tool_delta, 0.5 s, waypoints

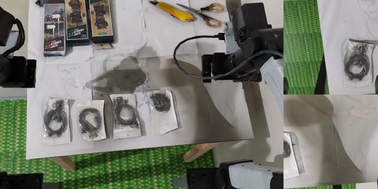R 266 661 277, -1 99 17, 100 1 4, 97. L -264 667 250, -2 99 15, 100 2 3, 88. Camera 849, 8 95 31, 100 -8 0

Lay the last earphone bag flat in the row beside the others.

done
